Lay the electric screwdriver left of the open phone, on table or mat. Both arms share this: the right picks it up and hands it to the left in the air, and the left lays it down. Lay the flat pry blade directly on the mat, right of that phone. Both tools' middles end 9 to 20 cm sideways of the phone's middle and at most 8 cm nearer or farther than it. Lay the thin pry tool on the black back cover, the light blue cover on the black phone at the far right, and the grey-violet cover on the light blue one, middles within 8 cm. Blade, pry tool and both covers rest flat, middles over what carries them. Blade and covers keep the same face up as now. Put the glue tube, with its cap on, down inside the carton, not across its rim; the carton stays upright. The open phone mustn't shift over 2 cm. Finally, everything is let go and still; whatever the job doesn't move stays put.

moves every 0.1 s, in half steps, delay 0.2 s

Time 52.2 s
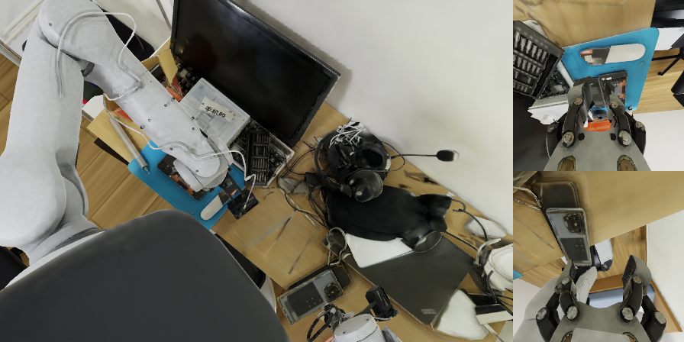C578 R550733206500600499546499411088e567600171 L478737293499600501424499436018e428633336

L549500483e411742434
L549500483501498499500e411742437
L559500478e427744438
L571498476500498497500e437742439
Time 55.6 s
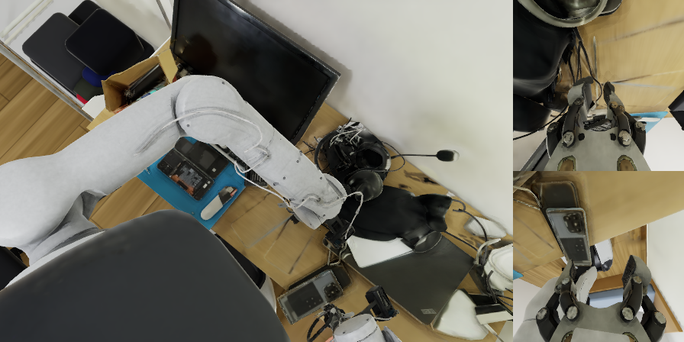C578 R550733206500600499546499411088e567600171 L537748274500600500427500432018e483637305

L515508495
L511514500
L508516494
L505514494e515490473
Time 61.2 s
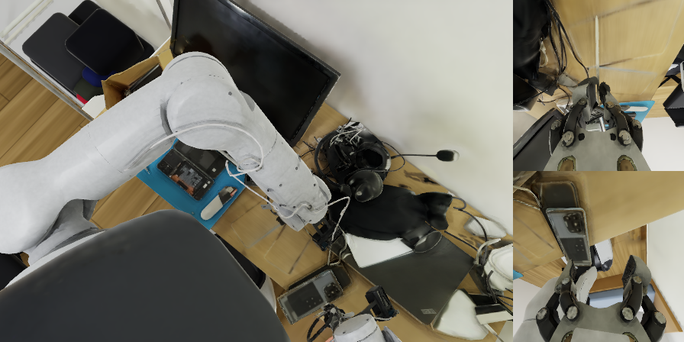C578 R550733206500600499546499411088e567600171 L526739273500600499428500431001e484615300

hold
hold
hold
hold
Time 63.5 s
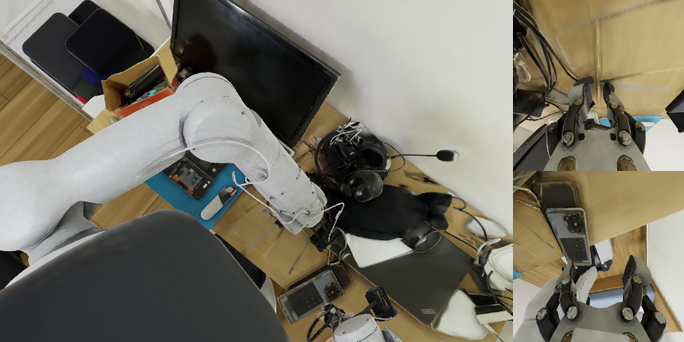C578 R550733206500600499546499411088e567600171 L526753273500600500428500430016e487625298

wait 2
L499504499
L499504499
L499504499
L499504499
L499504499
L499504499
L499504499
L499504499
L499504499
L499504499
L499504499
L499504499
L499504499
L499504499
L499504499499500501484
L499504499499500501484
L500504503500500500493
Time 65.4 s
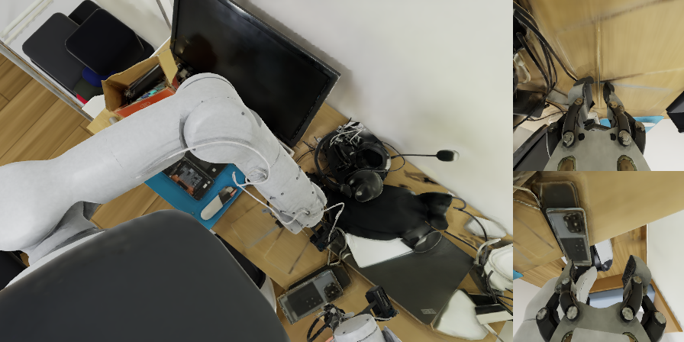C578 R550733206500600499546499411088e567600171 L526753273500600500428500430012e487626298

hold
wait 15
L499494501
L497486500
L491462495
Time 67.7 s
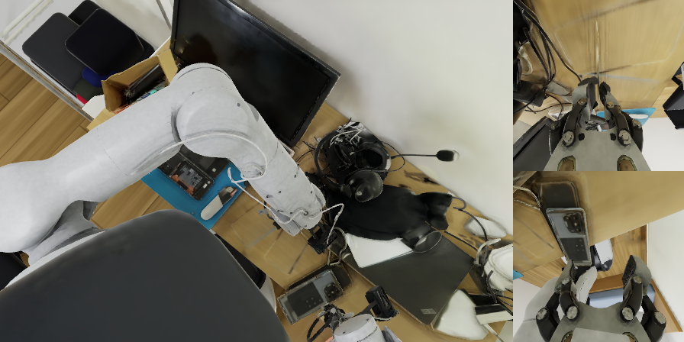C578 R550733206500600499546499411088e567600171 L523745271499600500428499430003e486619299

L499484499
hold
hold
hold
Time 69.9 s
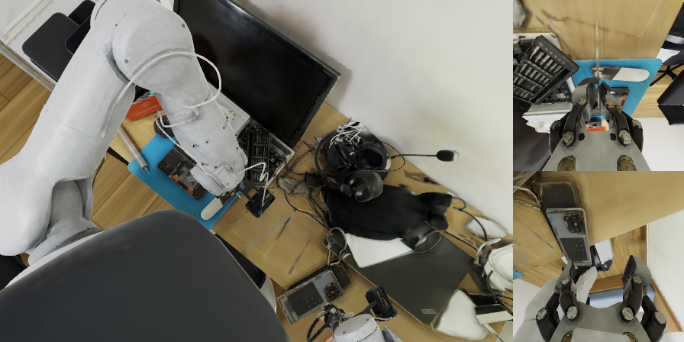C578 R550733206500600499546499411088e567600171 L482742294500600500435500424003e464606320

L463506534e465502523
L455508540
L444508552
L463504534
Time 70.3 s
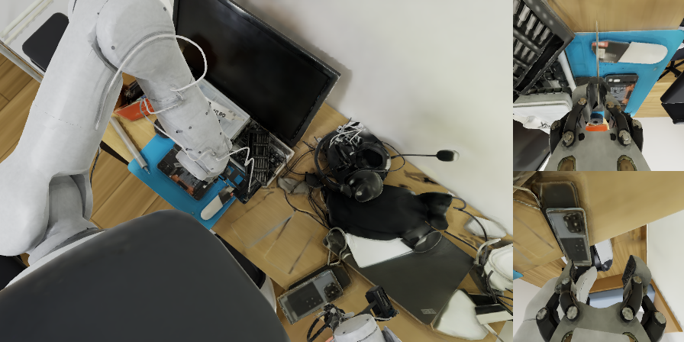C578 R550733206500600499546499411088e567600171 L474743302500600500435500424003e458605324

L463506534
L460506537
L458506543
L467506535e468502514
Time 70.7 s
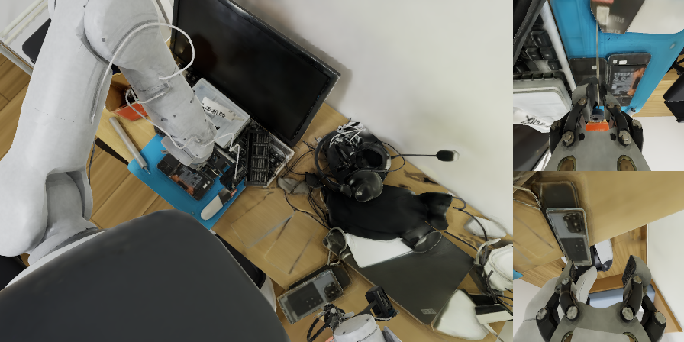C578 R550733206500600499546499411088e567600171 L467744309500600499435499424003e453605326

L481504521e476502511
L488510513
L491516513
L488518513
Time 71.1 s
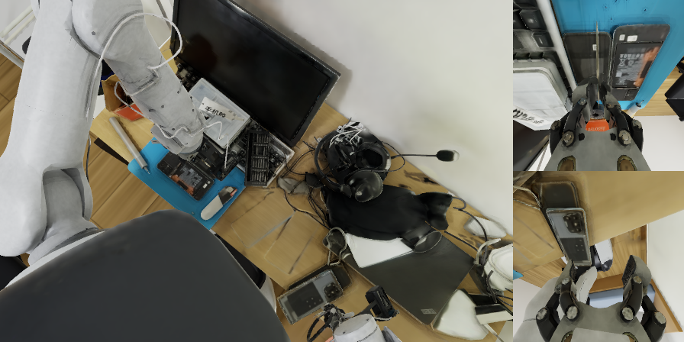C578 R550733206500600499546499411088e567600171 L462745314500600500436500423003e448605328

L490516510
L493512507
L497510503
L497512500
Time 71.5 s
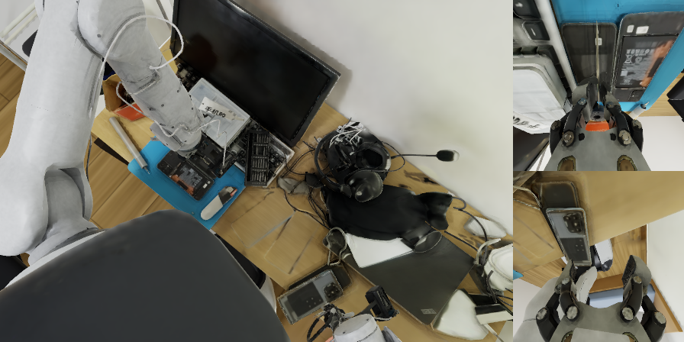C578 R550733206500600499546499411088e567600171 L460748317500600500436500423003e448607329

L500512500
L500512500
L501510499
L501506499500500500514
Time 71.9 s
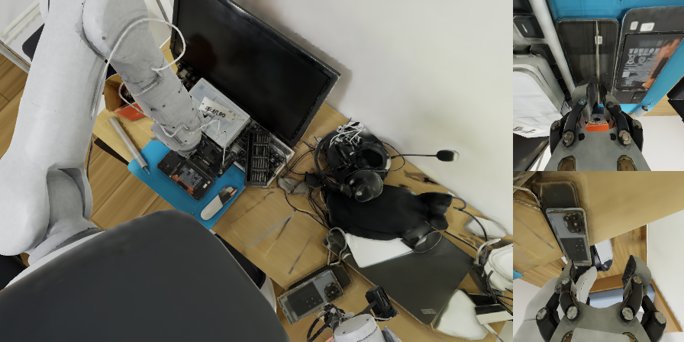C578 R550733206500600499546499411088e567600171 L460750317499600500436499423003e448609329

L503502500500500500509
L500502500500500500506
hold
hold
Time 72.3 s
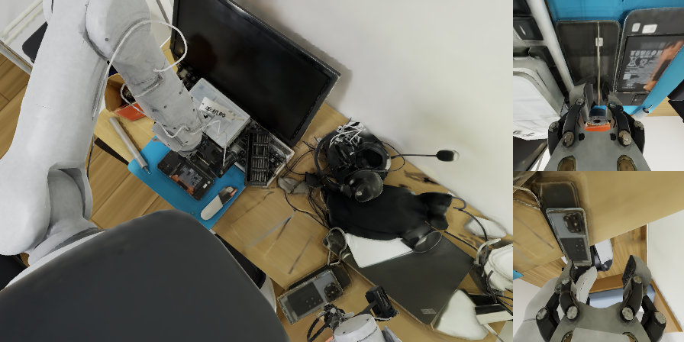C578 R550733206500600499546499411088e567600171 L460751317499600500436499423012e449610329

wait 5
L504500504
L506498508
L507498507
L507496507
L507494507
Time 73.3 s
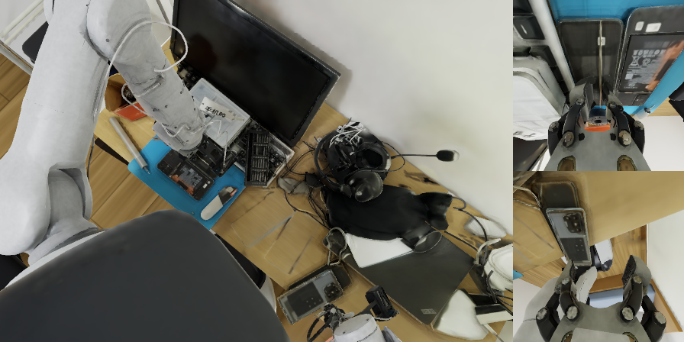C578 R550733206500600499546499411088e567600171 L461751318499600500436499423012e449610329

L506494505
L506496505
L506496505
L506494505
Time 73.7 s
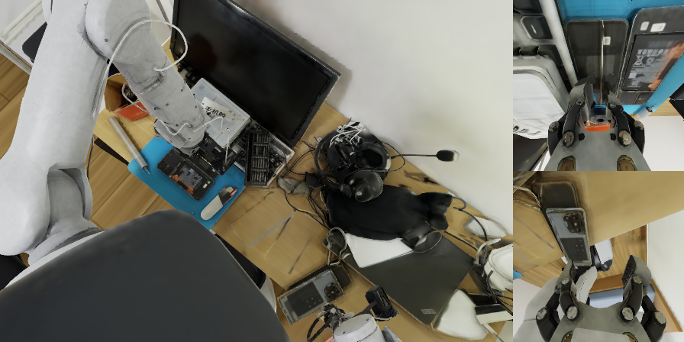C578 R550733206500600499546499411088e567600171 L462750319499600500436499423012e449609329

L507492504
L506482505
L504472504
L501480501
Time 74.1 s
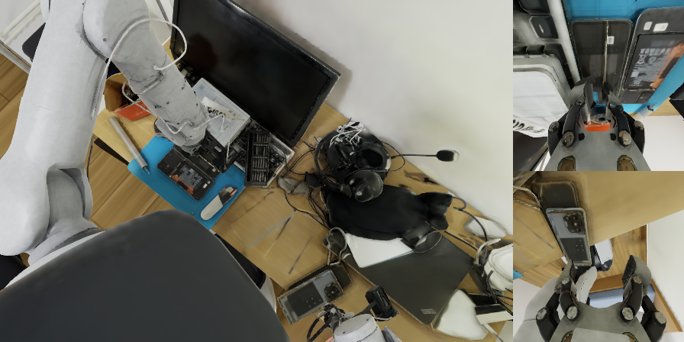C578 R550733206500600499546499411088e567600171 L463749320499600500436499423012e449608329

L500492500
hold
hold
hold
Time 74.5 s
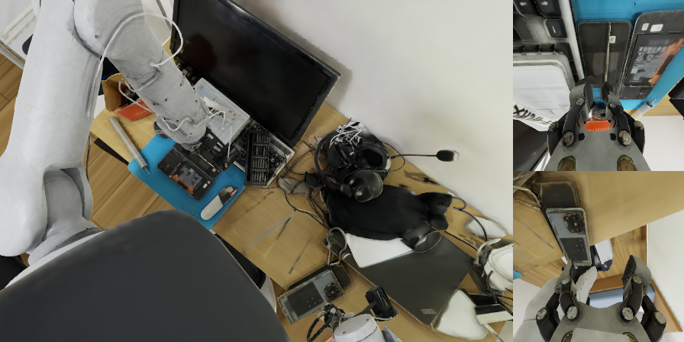C578 R550733206500600499546499411088e567600171 L463746321499600500436499423012e448606328

hold
L494506497
L493512493
L493516493
L495514493
L498510496
L500510497
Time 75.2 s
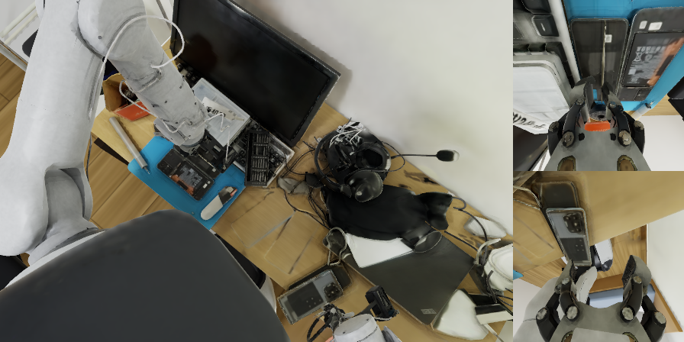C578 R550733206500600499546499411088e567600171 L462748320499600500436499423012e448607329

L501510499
L501508499
L503508500
L504504498
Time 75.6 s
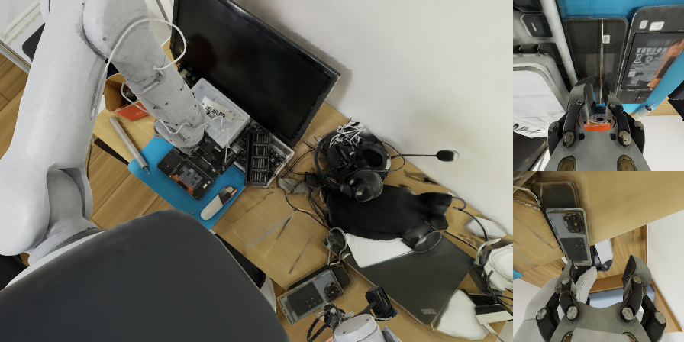C578 R550733206500600499546499411088e567600171 L461750319499600500436499423012e449609329

L504502498
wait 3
L503502500
L503502503
hold
L500502500
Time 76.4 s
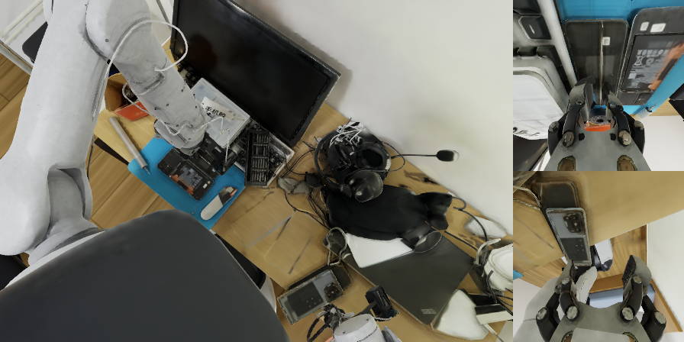C578 R550733206500600499546499411088e567600171 L461751319499600500436499423012e449610329

L498502496
L497500494
L495500493
L494500495
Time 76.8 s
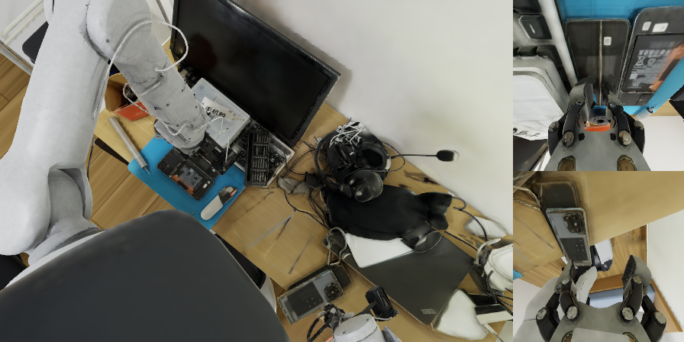C578 R550733206500600499546499411088e567600171 L462751319499600500436499423012e449610329

L494500495
L493498493
L491498495
L494498497
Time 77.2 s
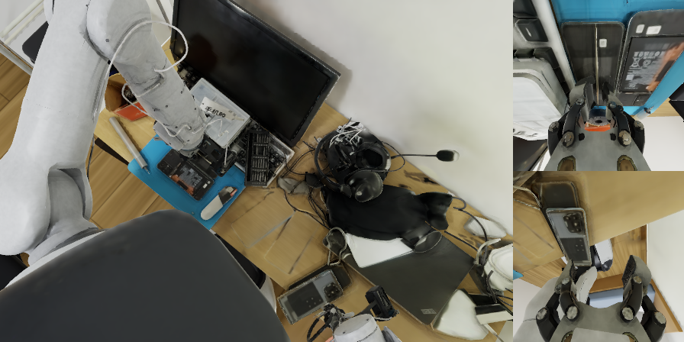C578 R550733206500600499546499411088e567600171 L461751318499600500436499423012e449610329

L496500499
L496498499
L494498497
L494498497
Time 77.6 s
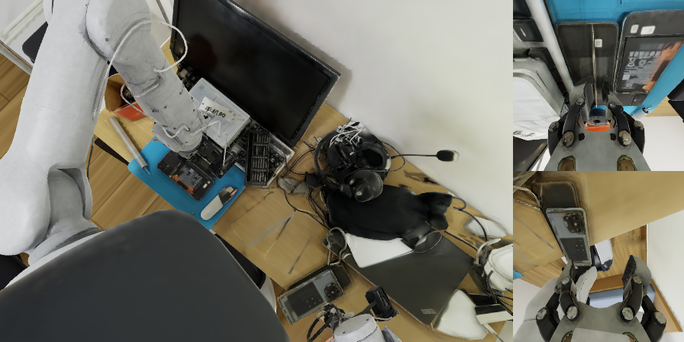C578 R550733206500600499546499411088e567600171 L460751317499600500436499423012e449610329

L496500499
L496500499
L494498497
L494498497
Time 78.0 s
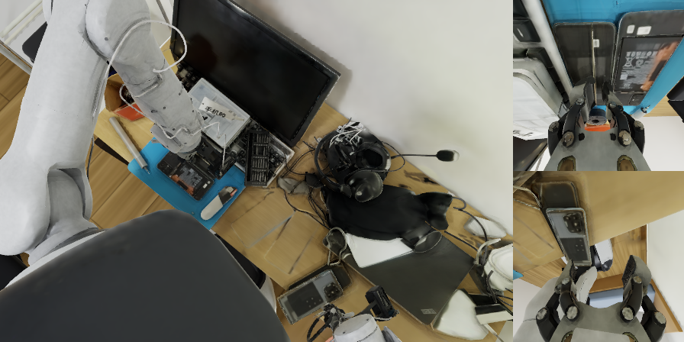C578 R550733206500600499546499411088e567600171 L460751316500600500436499423012e449610329

L494498500
L494498500
L494498497
L496498499
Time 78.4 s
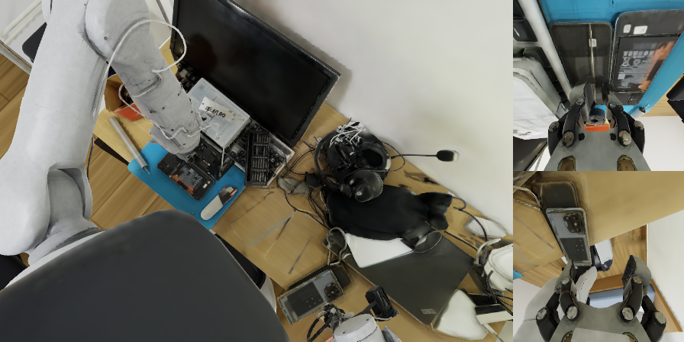C578 R550733206500600499546499411088e567600171 L459750315499600499436499423012e449610329

L496498499
L496500499
L494498497
L494496497
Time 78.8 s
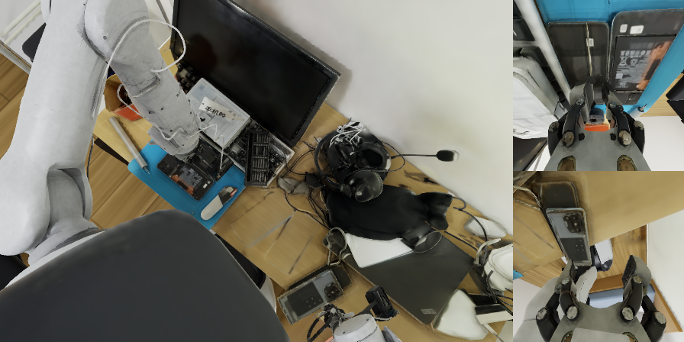C578 R550733206500600499546499411088e567600171 L459750315499600500436499423012e448609329

L494484497
L496472499
L497480500
L499492501e487494502
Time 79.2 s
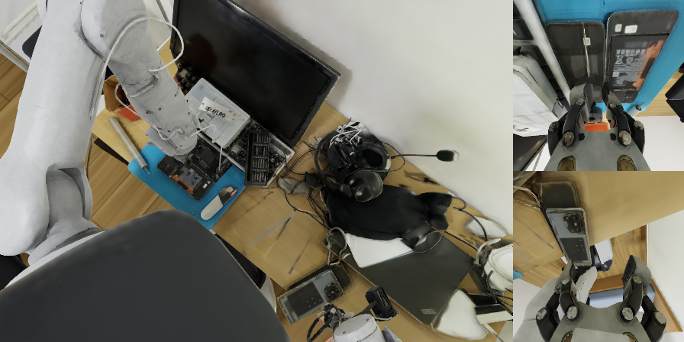C578 R550733206500600499546499411088e567600171 L458748314499600500436499423012e448608329

Le489500503
hold
hold
hold
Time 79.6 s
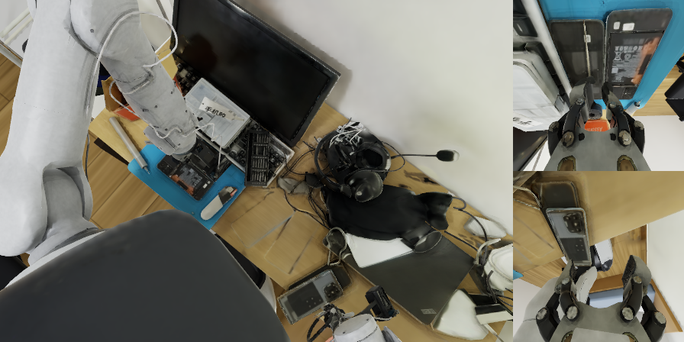C578 R550733206500600499546499411088e567600171 L457746314499600500436499423012e446606329

L506460511499500499537
L511420524500498497537
L526418540500496492524
L530432541495494487506
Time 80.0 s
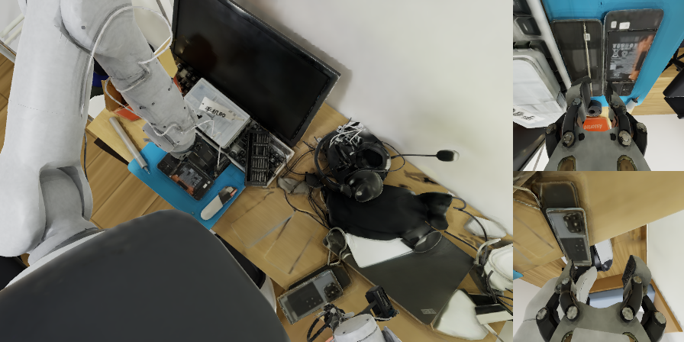C578 R550733206500600499546499411088e567600171 L458739316499600499436499423042e442601328

L537456551491490481500e429476500
L545474558488486478500e428502513
L546488562486482474500
L549494562485484472500
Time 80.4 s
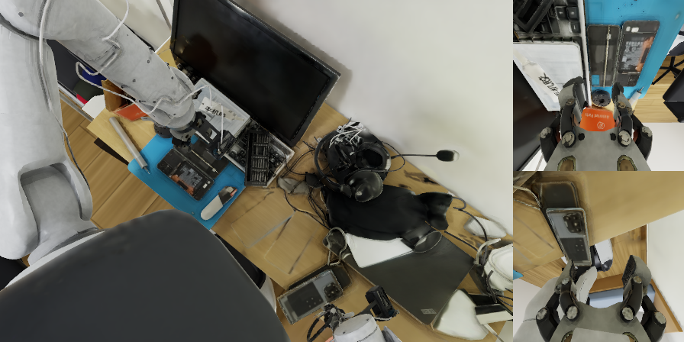C578 R550733206500600499546499411088e567600171 L464730323509599492439500420048e432592326

L524498539492490485500
L520500535494492486500
L528498531488490483500
L527498539490490485500
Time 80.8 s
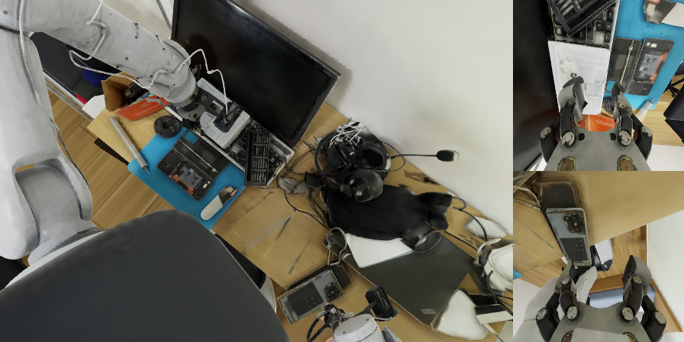C578 R550733206500600499546499411088e567600171 L472728332526596485447501415048e423596329

L516500523495494490500
L512502519497494492500e483518506
L515500516494494492500
L513500518494496492500
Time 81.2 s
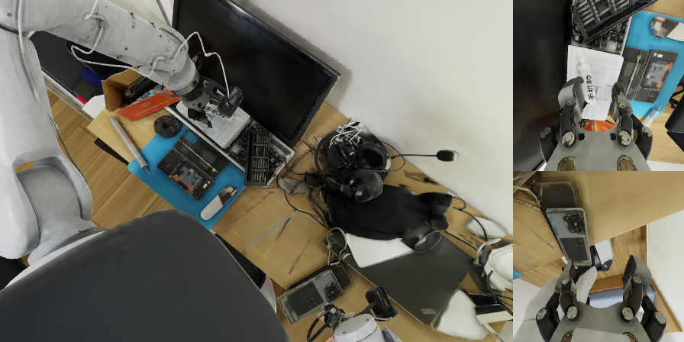C578 R550733206500600499546499411088e567600171 L477728337535592481452501413048e420600331

L512500517495496493500
L508502512497496494500
L507500510497496494500
L506500511
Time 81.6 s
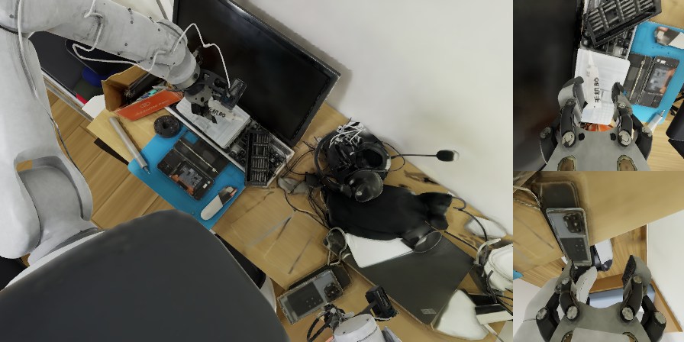C578 R550733206500600499546499411088e567600171 L479727340541589479454500411048e418603332

L508500512498498496500
L507500510497498494500
L502502504
hold
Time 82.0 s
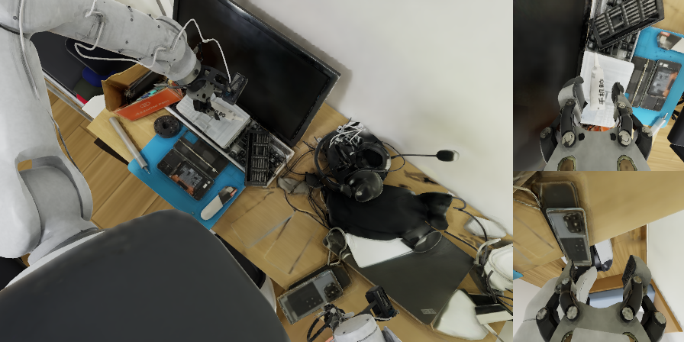C578 R550733206500600499546499411088e567600171 L481727342544587478456500410048e418604332

hold
hold
L493514505
L488528508
L483534509500496500500
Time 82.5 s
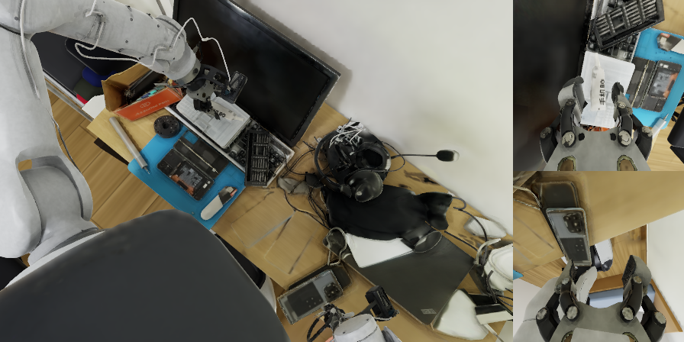C578 R550733206500600499546499411088e567600171 L481728343545587478456500410048e418605333

L485530508
L486524506
L489520506
L493512505500500500494
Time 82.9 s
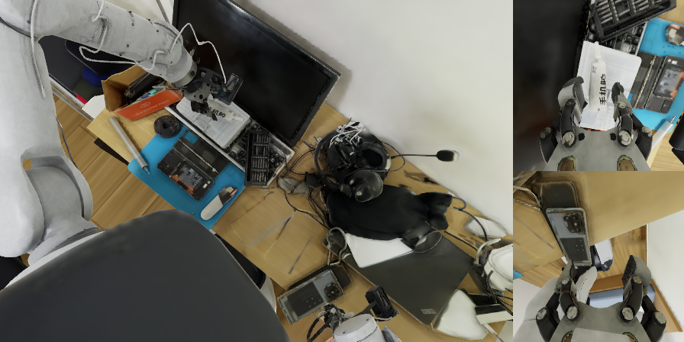C578 R550733206500600499546499411088e567600171 L478734344545586478457500410048e418609334

L499504501500500500494
L501500501500500500488
L500500500500500500488
L500500500500500500488
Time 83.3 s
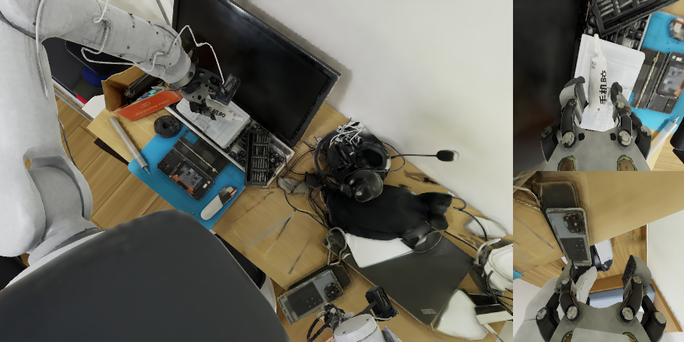C578 R550733206500600499546499411088e567600171 L477735345545586478457500410041e419611334

L500500500500500500488
L500500500500500500494
L500500500500500500488
L500500500500500500494
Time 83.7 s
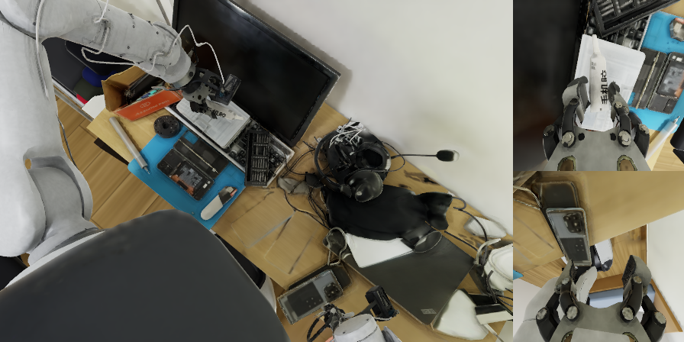C578 R550733206500600499546499411088e567600171 L477735345545586478457500410034e419611334

L500500500500500500494
L510484495500500500494
L518468492500500500504
L525458491
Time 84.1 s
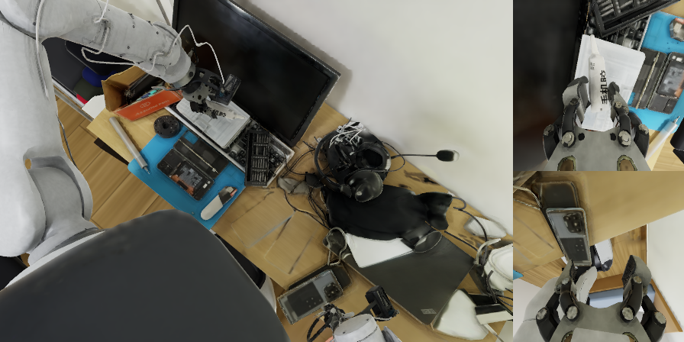C578 R550733206500600499546499411088e567600171 L477735344545587478457500410033e418610334

L524458489
L514474494
L504490498
hold
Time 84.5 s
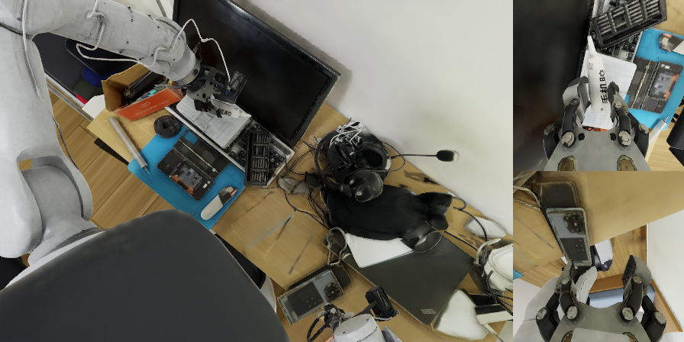C578 R550733206500600499546499411088e567600171 L482728343545586478457500410032e418606333

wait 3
L481490496507514501500
L463480493514528502500
L459472492517532502500
L461470492517532502500
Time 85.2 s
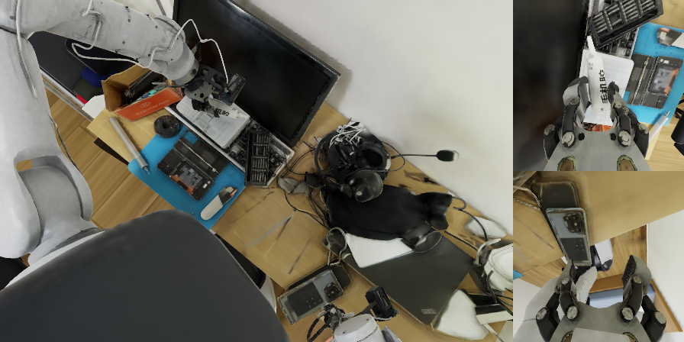C578 R550733206500600499546499411088e567600171 L477726342542588478448504415032e416603331

L461468492517532499500
L460470493517532499500e467468477
L460470493517532499500
L461470492517532499500
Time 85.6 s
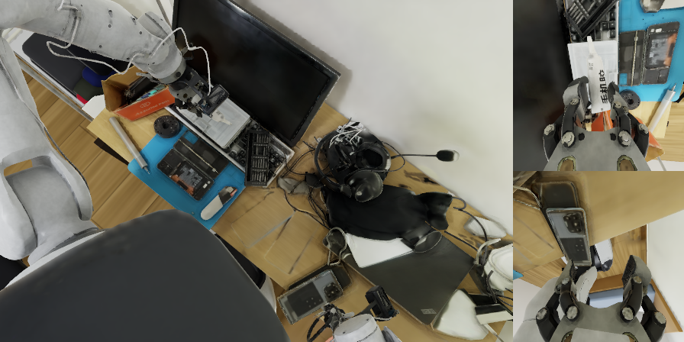C578 R550733206500600499546499411088e567600171 L470721340536591480430512429032e411596328

L460470493517532502500
L459470492517532502500
L460472496518534501500
L460476499516534501500
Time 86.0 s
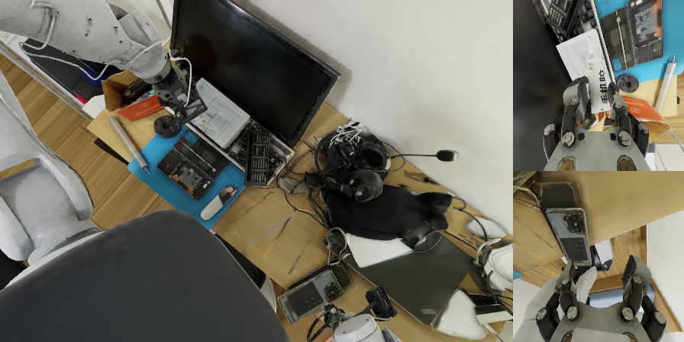C578 R550733206500600499546499411088e567600171 L461715339530594483415518451032e407589322

L462478506516532501500e489472474
L462480511517532502500e491476475
L465482517517532502500
L465486523517532502500
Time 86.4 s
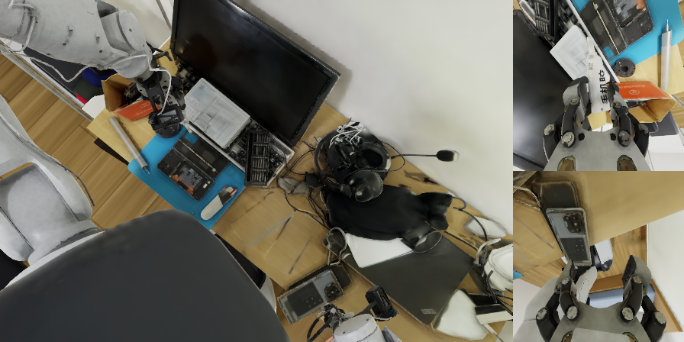C578 R550733206500600499546499411088e567600171 L451710339524596489404522480032e406582316

L464490530517532502500
L466492534516532501500
L468492538516532501500
L468492541517532502500
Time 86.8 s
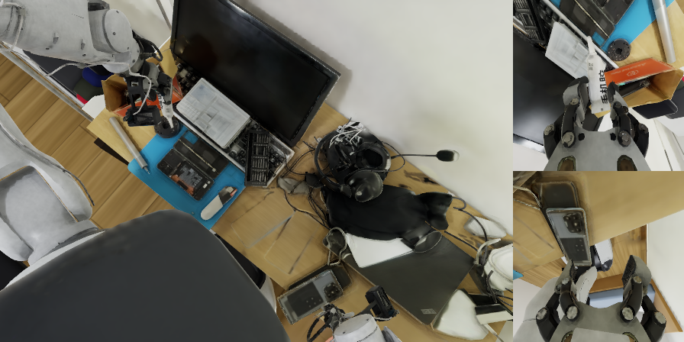C578 R550733206500600499546499411088e567600171 L445708344521598495402522504032e406579313

L468492541518532501500
L468494544518532501500
L466494542517532502500
L466494542517532502500
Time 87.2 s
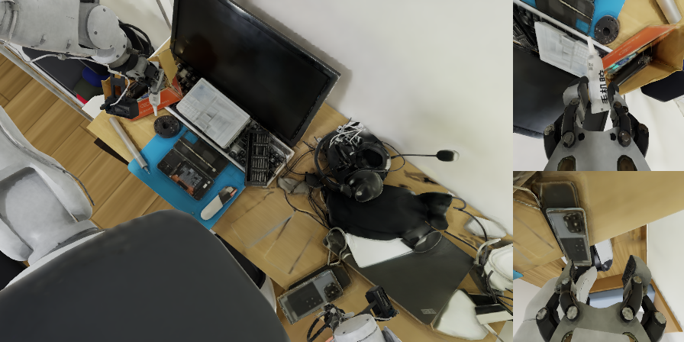C578 R550733206500600499546499411088e567600171 L439707352520598502407519531032e407578312

L469502537517532502500
L473508532517532502500
L482518519514530502500
L490524510514524502500
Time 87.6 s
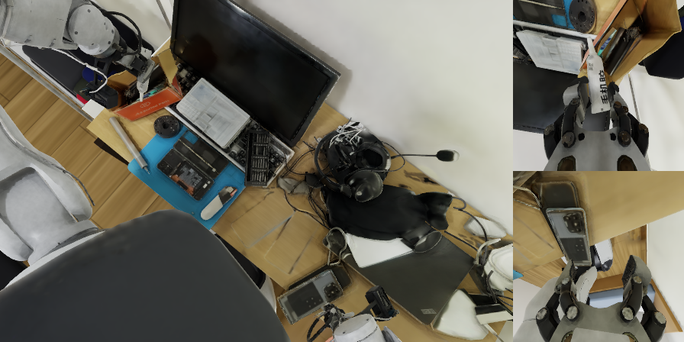C578 R550733206500600499546499411088e567600171 L432707361521597511419511558032e407578313

L496524504510520501500
L497520500506516503500
L499516501504512501500
L500514503506510500500
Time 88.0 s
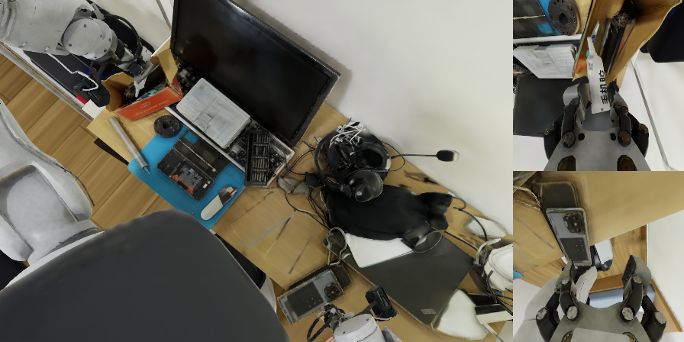C578 R550733206500600499546499411088e567600171 L431711362521597516429504571032e407580315

L497512503506510500500
L497512500504510501500
L497514500504510501500
L500510500503506500500
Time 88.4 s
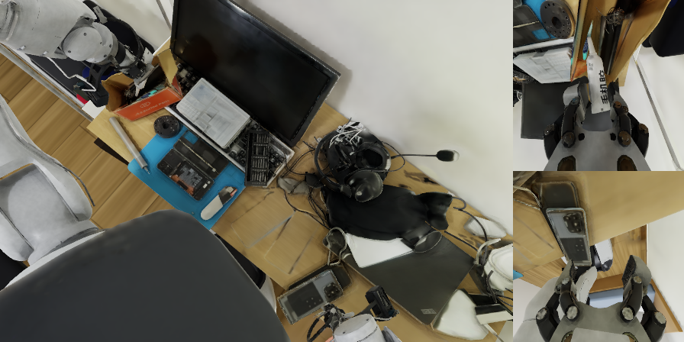C578 R550733206500600499546499411088e567600171 L431713363522596518434501575032e406582316

L500506500
hold
hold
L501500501500500500504
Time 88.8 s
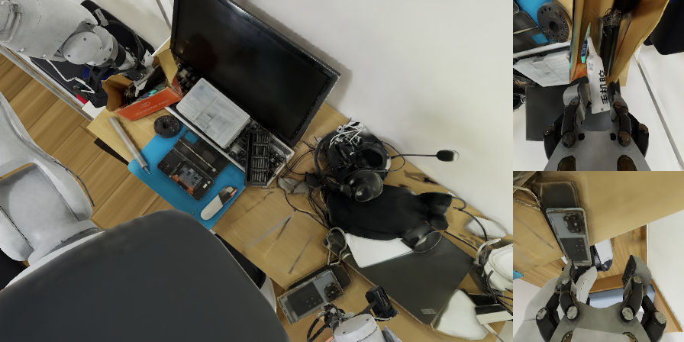C578 R550733206500600499546499411088e567600171 L431715363523596518437500578032e406583317

hold
hold
hold
hold
